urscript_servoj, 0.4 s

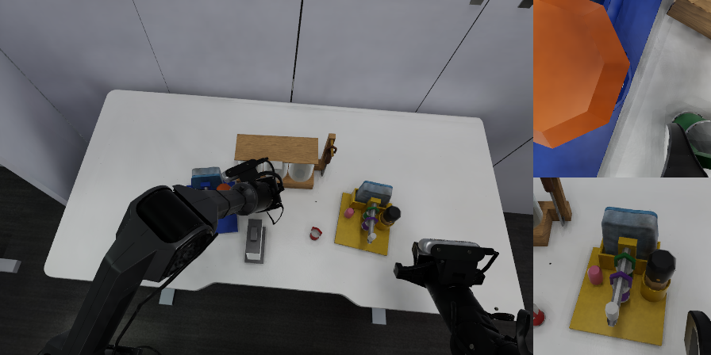R joints 26 73 -6 44 -28 -24, 255 -261 228, 76 2 -65, 2 -100 -1, 12. L joints -37 139 -84 38 35 -100, 393 89 47, 30 18 -94, 53 -85 1, 27. Camera 83 24 858, 42 4 -91, 9 -100 0
servoj([0.4577, 1.2804, -0.1106, 0.7669, -0.4835, -0.4206]) # right
rq_move(223) # right
servoj([-0.6380, 2.4291, -1.4671, 0.6630, 0.6192, -1.7532]) # left
rq_move(186) # left

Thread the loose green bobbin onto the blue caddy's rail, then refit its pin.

rq_move(242) # right
servoj([-0.6371, 2.2922, -1.3885, 0.5973, 0.6592, -1.6527]) # left
rq_move(202) # left
